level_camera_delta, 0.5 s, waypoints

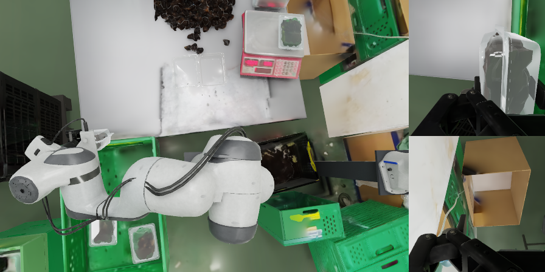R 1059 769 323, -1 89 46, -100 -1 -1, 88. L -348 872 61, 0 93 37, 8 37 -93, 59. Camera 1165, 9 99 10, 100 -9 0

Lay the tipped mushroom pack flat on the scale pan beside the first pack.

R500500500500500500501 L576490678495491505461
